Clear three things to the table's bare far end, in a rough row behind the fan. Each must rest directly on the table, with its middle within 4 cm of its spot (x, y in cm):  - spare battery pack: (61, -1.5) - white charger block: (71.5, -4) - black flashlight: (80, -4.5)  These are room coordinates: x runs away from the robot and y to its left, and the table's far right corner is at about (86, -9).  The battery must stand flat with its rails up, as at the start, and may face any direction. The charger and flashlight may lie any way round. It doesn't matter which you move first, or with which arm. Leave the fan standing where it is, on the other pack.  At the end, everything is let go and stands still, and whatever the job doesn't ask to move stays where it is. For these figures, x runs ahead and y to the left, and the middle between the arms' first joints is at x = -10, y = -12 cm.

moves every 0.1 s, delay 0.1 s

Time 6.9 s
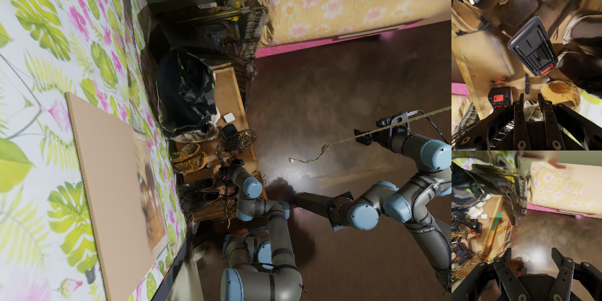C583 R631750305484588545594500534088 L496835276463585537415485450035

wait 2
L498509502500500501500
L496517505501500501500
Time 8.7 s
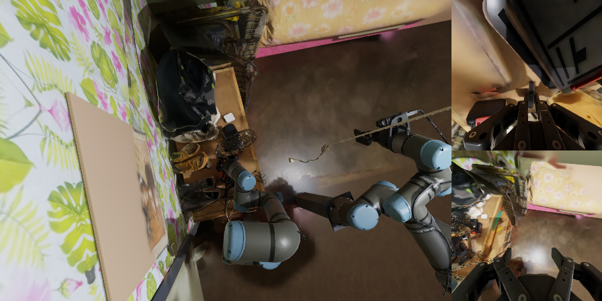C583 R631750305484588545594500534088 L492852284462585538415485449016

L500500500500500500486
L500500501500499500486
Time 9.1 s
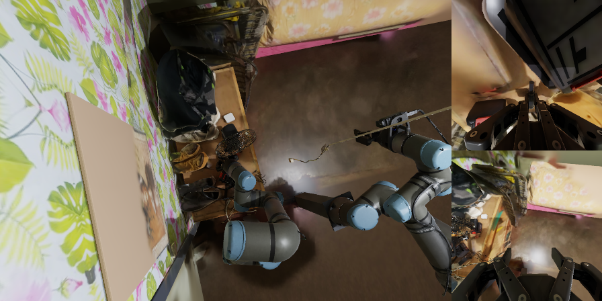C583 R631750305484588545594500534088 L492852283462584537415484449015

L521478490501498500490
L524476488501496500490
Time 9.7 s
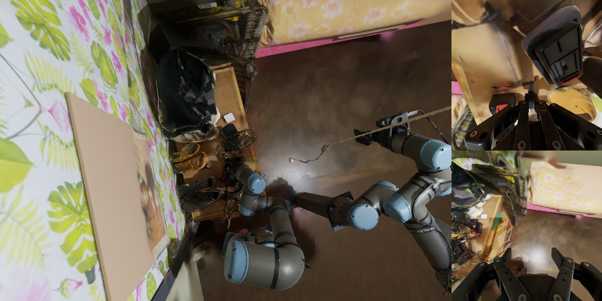C583 R631750305484588545594500534088 L500844280461584537417485446015

hold
L507493496500499501490
L514486493500498501490
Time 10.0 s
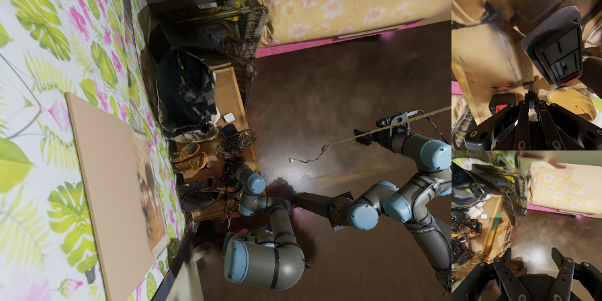C583 R631750305484588545594500534088 L500844279460584537417484446015

L527471487501495501490
L534462483501494500490
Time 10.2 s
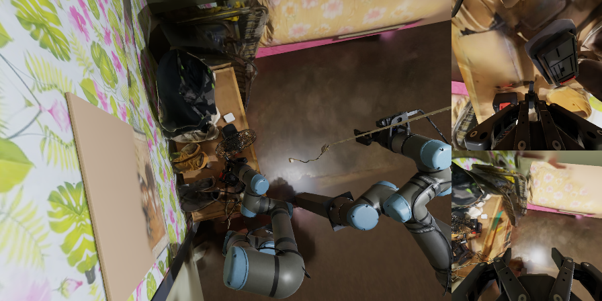C583 R631750305484588545594500534088 L503841278459584536418484445015

L536451481502493500490
L532449483501493500490
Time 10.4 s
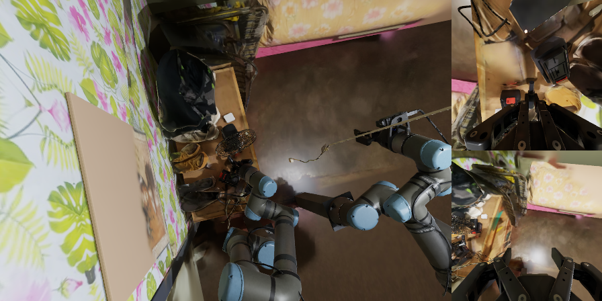C583 R631750305484588545594500534088 L511831273457584534421484440015

L523438487501494500490
L516429490500495500490
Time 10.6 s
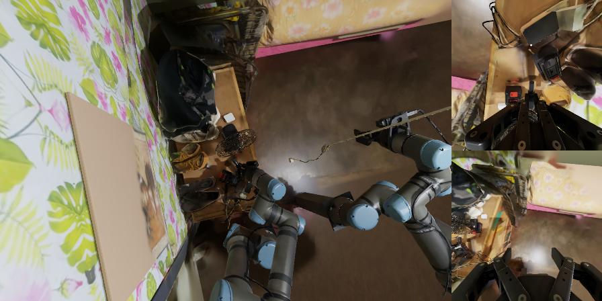C583 R631750305484588545594500534088 L516821270456584532424484437015

L502421497500496500490
L495420502500497499490
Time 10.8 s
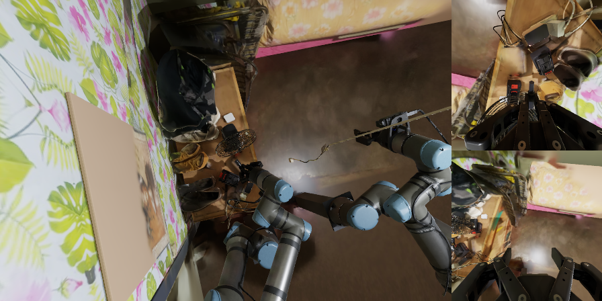C583 R631750305484588545594500534088 L517811269455584531425484436015

L489421512500498499490
L488423517499498499490
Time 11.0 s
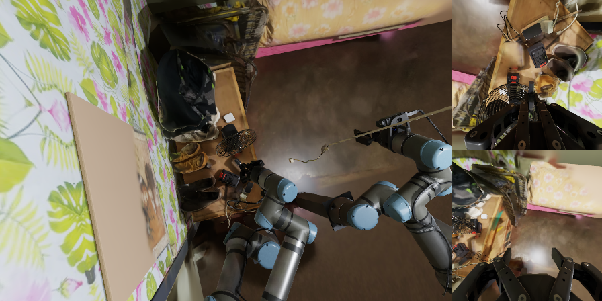C583 R631750305484588545594500534088 L516792271455584531426485434015

L487431533498498499490
L487438544498498498490
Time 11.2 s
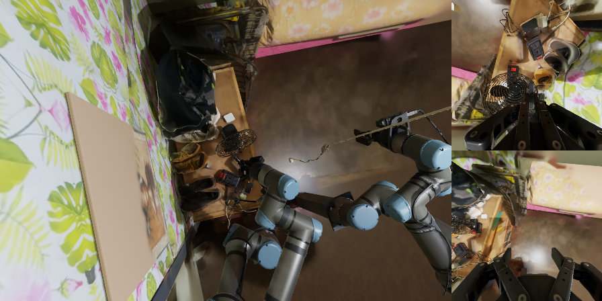C583 R631750305484588545594500534088 L514782274455584529427484433015

L485459561497499497490
L483474570496500496490
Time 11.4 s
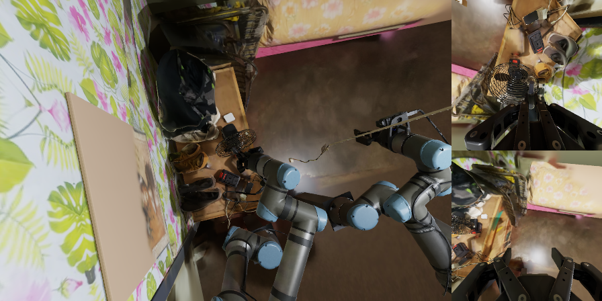C583 R631750305484588545594500534088 L512772283456585528427484433015

L482497577495501496490
L482507577496502496490
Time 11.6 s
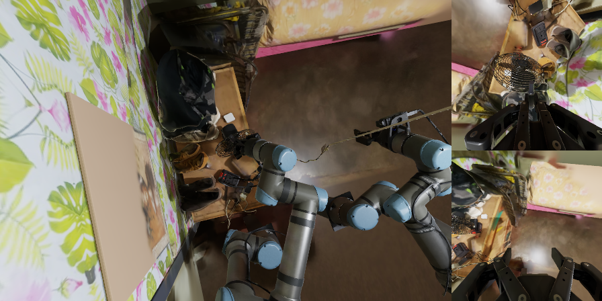C583 R631750305484588545594500534088 L509768296458587525427484433015

L485524574497502497490
L487532571498502498490
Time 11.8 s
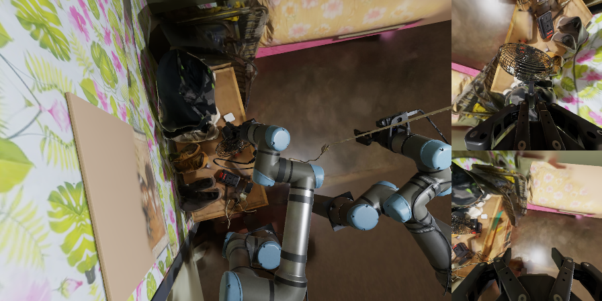C583 R631750305484588545594500534088 L505771313461589523425484435015

L491544566
L493548563
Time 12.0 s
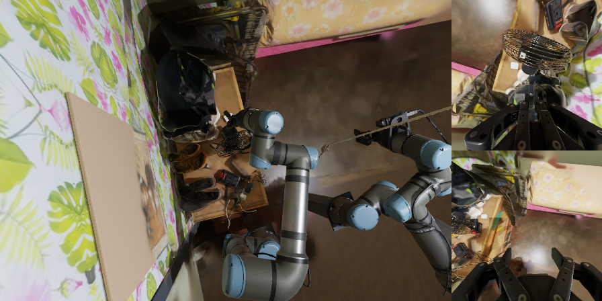C583 R631750305484588545594500534088 L504778326462590523425484436015

L495553560
L496555559501501501490
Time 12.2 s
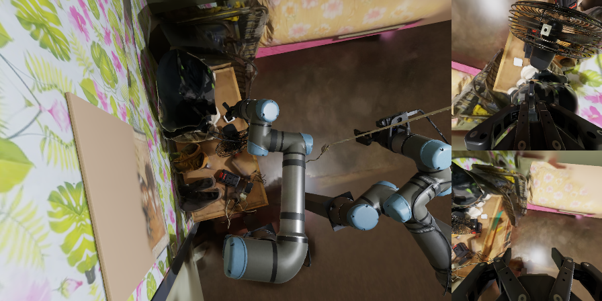C583 R631750305484588545594500534088 L503786334462590523425484436015

L497557558502501502490
L497557557503501502490
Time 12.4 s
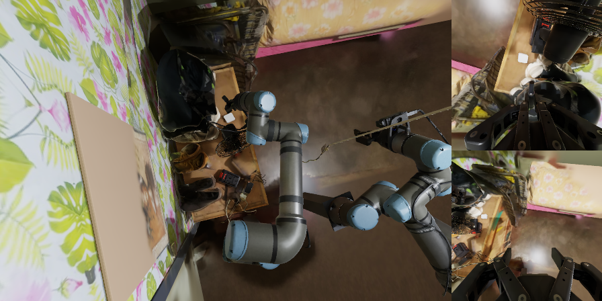C583 R631750305484588545594500534088 L503798348461589524424484437015

L497556557503500502490
L496556558502500502490
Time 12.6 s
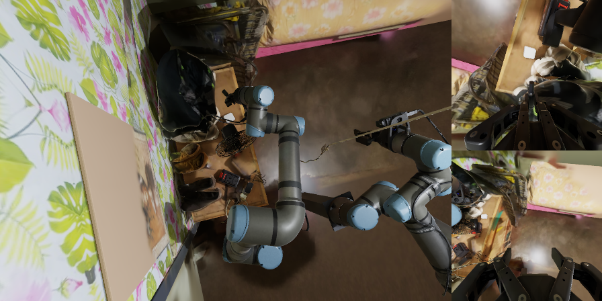C583 R631750305484588545594500534088 L503809358460588526424485437015

L496555559502499503490
L496555559503499503490
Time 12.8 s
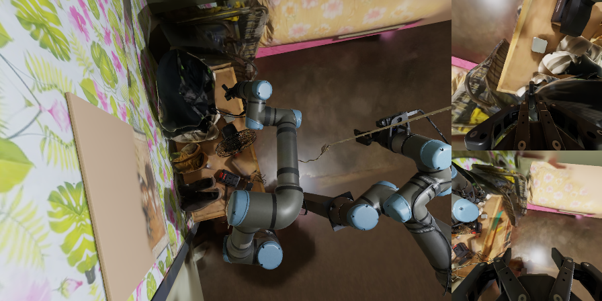C583 R631750305484588545594500534088 L502819369459587527425484436015

L496553556503499502490
L495552553503500502490
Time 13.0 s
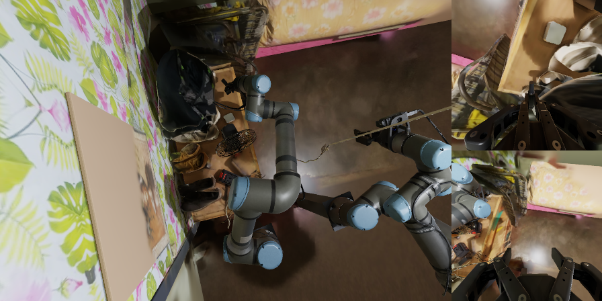C583 R631750305484588545594500534088 L502826377458586528425484435015

L494547543
L495543535
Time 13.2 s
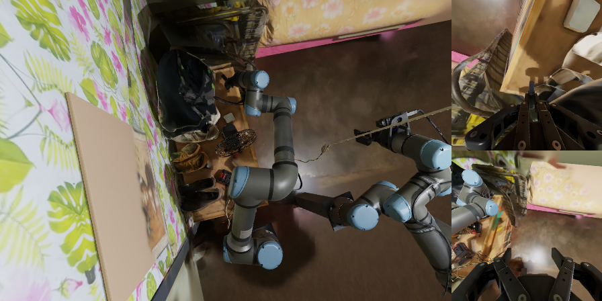C583 R631750305484588545594500534088 L501838388457585530425485435015

L496536522501500501490
L497532514
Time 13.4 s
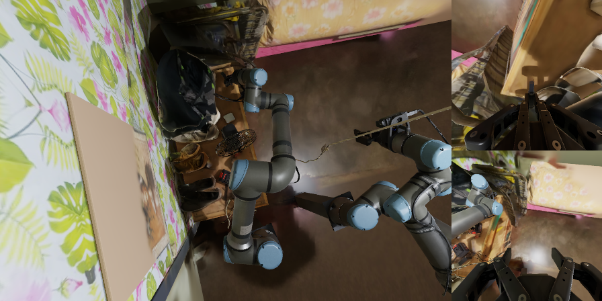C583 R631750305484588545594500534088 L501845393456585530425485435015

L497523505
L498517503
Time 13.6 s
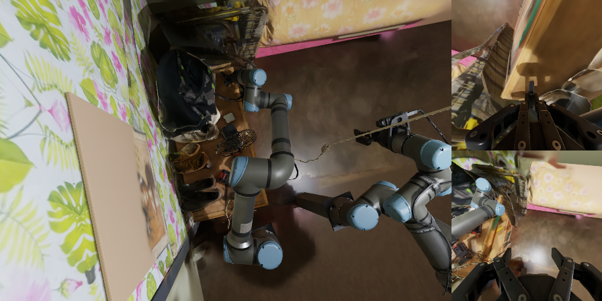C583 R631750305484588545594500534088 L501850394456584530425484435015

L498507501
L498503500
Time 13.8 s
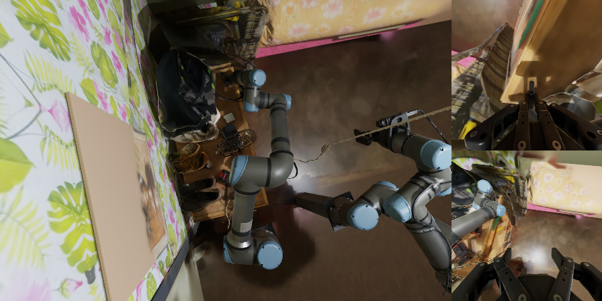C583 R631750305484588545594500534088 L500851394456584530425484435015

L498500500500500500520
L499500500500500500520
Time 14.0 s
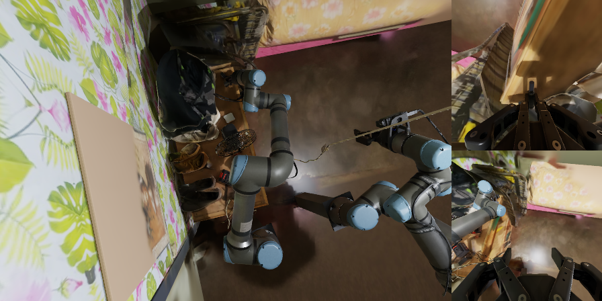C583 R631750305484588545594500534088 L500851394456584530425484435015

L499500500500500500520
L499500500500500500510
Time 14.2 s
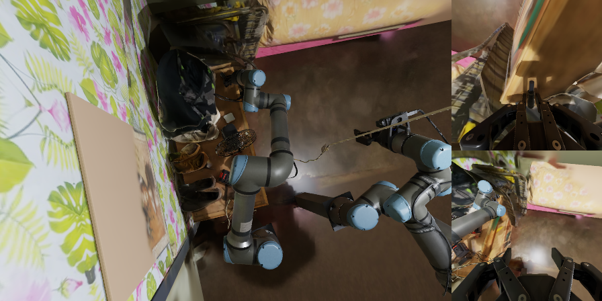C583 R631750305484588545594500534088 L500851394456584530425484435029

hold
hold
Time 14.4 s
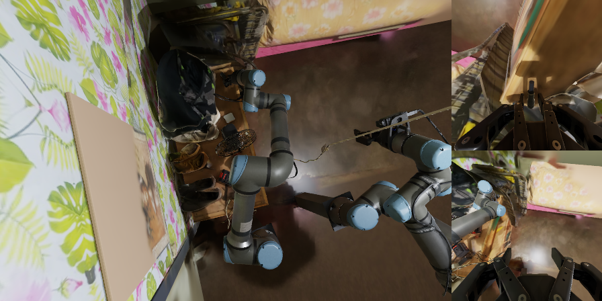C583 R631750305484588545594500534088 L500851394456584530425484435034

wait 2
L502490499500499500529
L504481498500499500529
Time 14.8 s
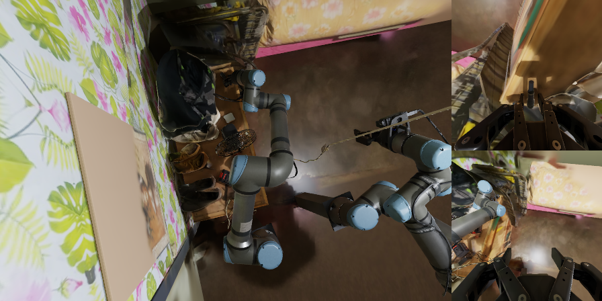C583 R631750305484588545594500534088 L500851394456585530425484435035

L508473483499488499528
L513473470499478498515
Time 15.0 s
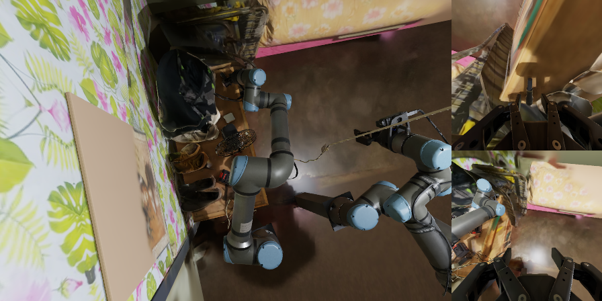C583 R631750305484588545594500534088 L501847393455585528428484433062

L514477451499464496500
L513481443500460494500
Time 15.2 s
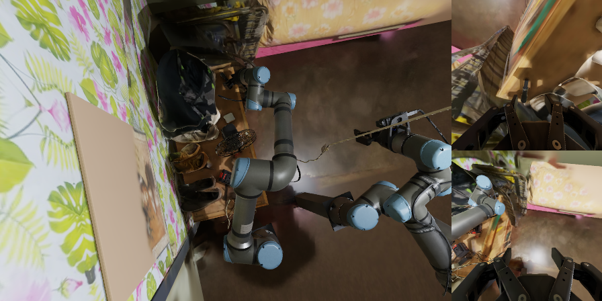C583 R631750305484588545594500534088 L503842385452586518443485420063

L512484437502456493500
L512486437503456493500
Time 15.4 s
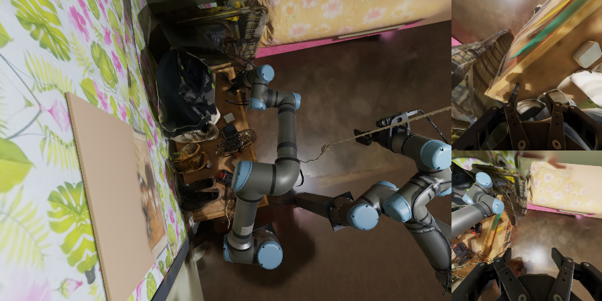C583 R631750305484588545594500534088 L505839373453588505467487407063

L512488438504456494500
L512488438504457495500
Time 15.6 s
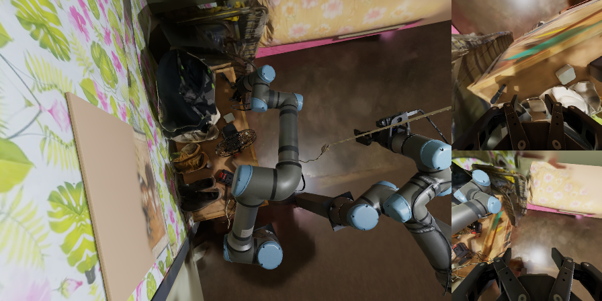C583 R631750305484588545594500534088 L506838365456589497487490401063

L510487445503462496500
L510485451502466496500
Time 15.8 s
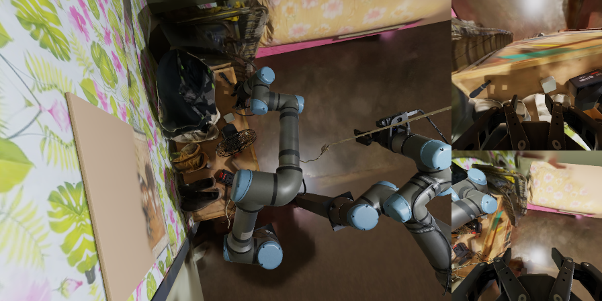C583 R631750305484588545594500534088 L509835351462591485519493402063

L505497467501477497500
L501510478501486499500
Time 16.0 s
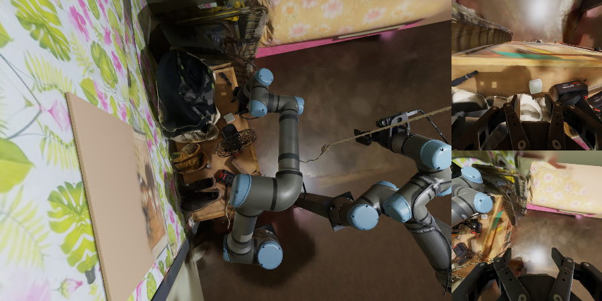C583 R631750305484588545594500534088 L510833344467592480536493407063

L498512492500495500500
L500506496
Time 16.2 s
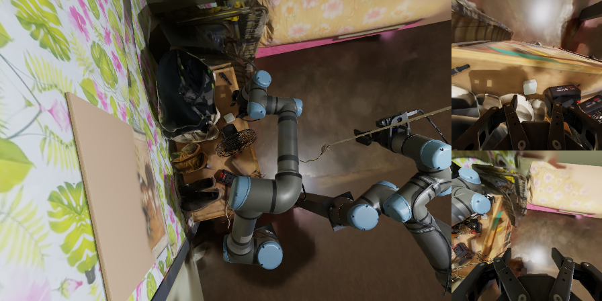C583 R631750305484588545594500534088 L510836342468592479540493408063

hold
hold
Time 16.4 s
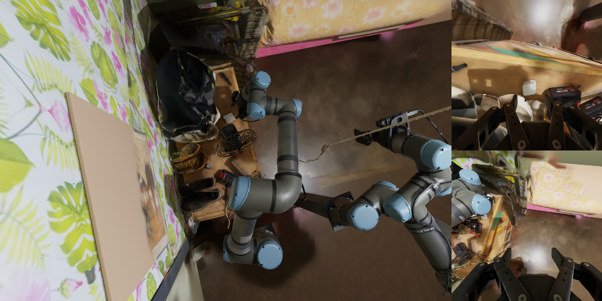C583 R631750305484588545594500534088 L510836342468592479540493409063

hold
L496511497
L491521494
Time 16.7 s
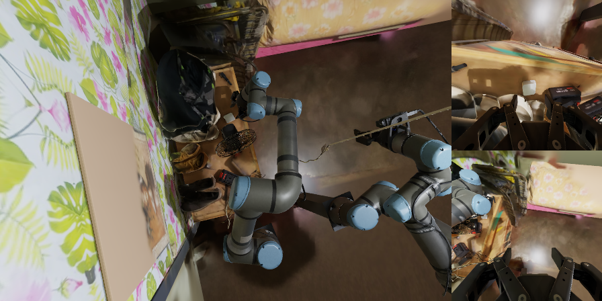C583 R631750305484588545594500534088 L510837342468592479540493409063

L487530493
L487532493
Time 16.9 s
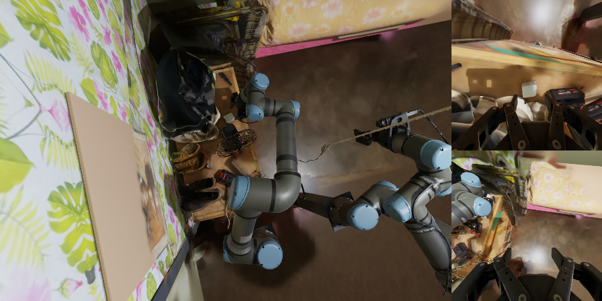C583 R631750305484588545594500534088 L508842340468592479541493409063

L489528494
L491524495
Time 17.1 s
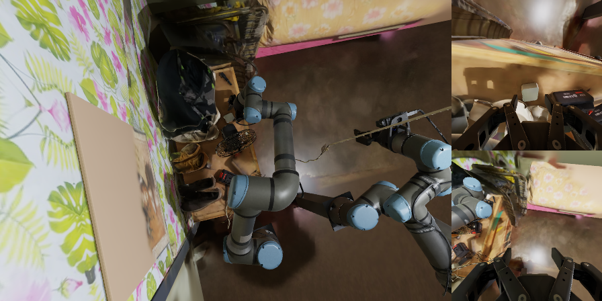C583 R631750305484588545594500534088 L505848339468592479540493409063

L493516497
L495512498
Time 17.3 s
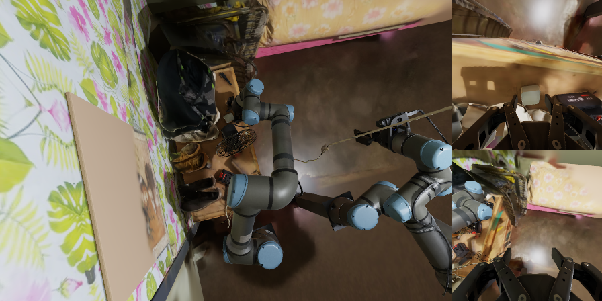C583 R631750305484588545594500534088 L504851339468592479540493409063

L497506499
L499503499
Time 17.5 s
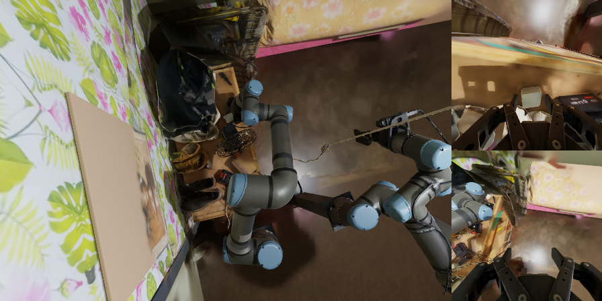C583 R631750305484588545594500534088 L504852339468592479540493409063

L499501499500500500460
L499500499500500500460
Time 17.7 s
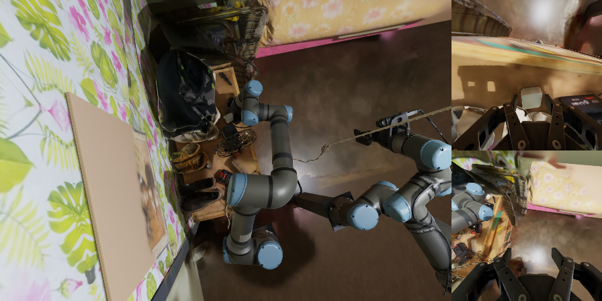C583 R631750305484588545594500534088 L504852338468592479540493409063

L499500500500500500460
L500499500500500500460
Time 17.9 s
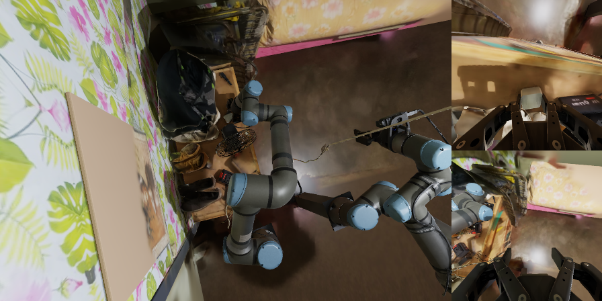C583 R631750305484588545594500534088 L504853338468592479540493409044

L500499500500500500460
L500499500500500500460
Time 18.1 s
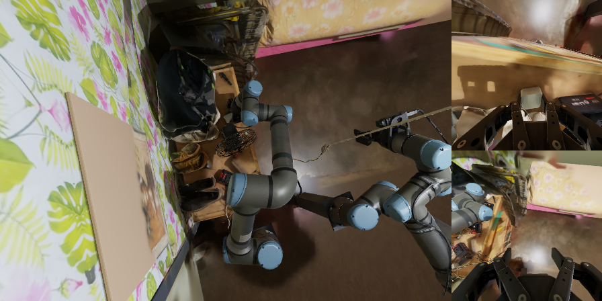C583 R631750305484588545594500534088 L504852338468592478541493409044

L501492502500501500460
L503485504
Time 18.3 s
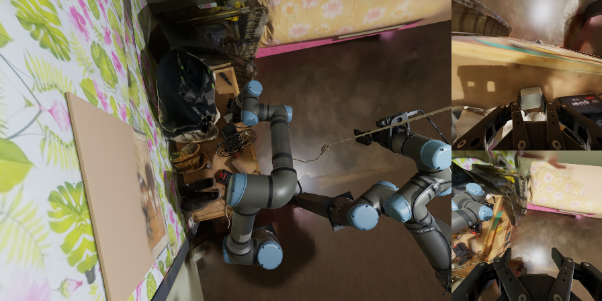C583 R631750305484588545594500534088 L504852338468592478540492409044

L503487514501510500490
L504493523501517500490
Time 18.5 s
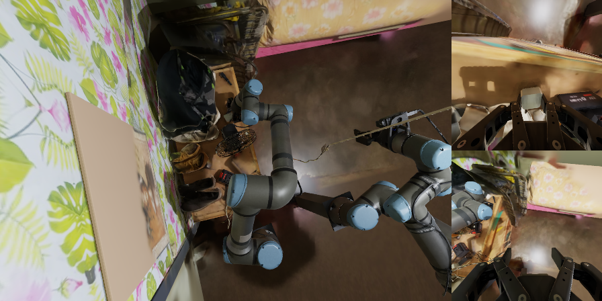C583 R631750305484588545594500534088 L504849340468592479538493408044

L503497528500522500490
L503498526499521500490
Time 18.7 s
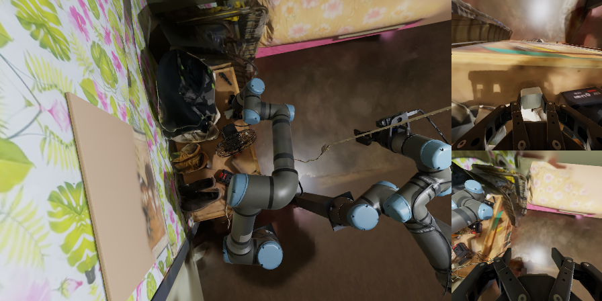C583 R631750305484588545594500534088 L504848345465593485525493403044

L502499516500513500490
L502500507500506500490
